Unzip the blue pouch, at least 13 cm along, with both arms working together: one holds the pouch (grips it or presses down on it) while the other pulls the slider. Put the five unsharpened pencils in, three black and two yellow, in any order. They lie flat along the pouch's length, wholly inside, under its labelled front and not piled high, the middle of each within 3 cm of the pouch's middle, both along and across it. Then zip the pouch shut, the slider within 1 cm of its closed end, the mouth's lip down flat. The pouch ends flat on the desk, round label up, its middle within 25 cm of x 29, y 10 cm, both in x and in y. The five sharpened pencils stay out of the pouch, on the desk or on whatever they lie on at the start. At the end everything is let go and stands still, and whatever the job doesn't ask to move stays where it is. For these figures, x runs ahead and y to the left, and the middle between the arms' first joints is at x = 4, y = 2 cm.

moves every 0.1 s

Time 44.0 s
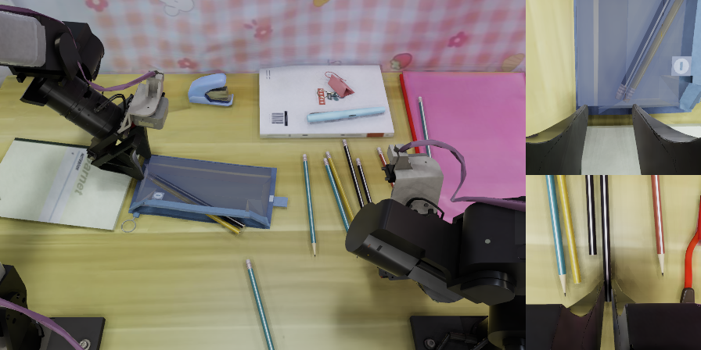C555 R546642323495570571600499507006 L454641359564576491488499401042

R500501500499500500495 L490523481492500507500
R500501500499500500495 L490523481492500507500
R500500500499500500495 L490523481492500507500
R500497499501499500495 L490523481492500507500
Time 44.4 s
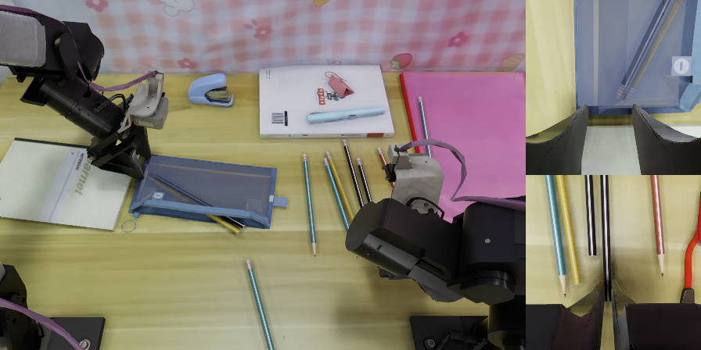C555 R546642324495570571600500507006 L454641359564576491488499401042

R500494499503499500495 L490523481492500507500
R500480500504500500495 L490523481492500507500
R500466500505500500495 L490523481492500507500
R479454496505495501495 L490523481492500507500
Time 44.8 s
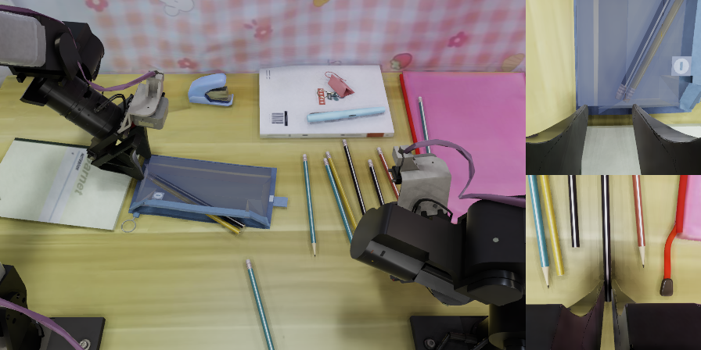C555 R549639322499570571599493508006 L454641359564576491488499401042

R457447492505490503495 L490523481492500507500
R438459482505484501495 L490523481492500507500
R431476473505480497495 L490523481492500507500
R427485468505478495495 L490523481492500507500
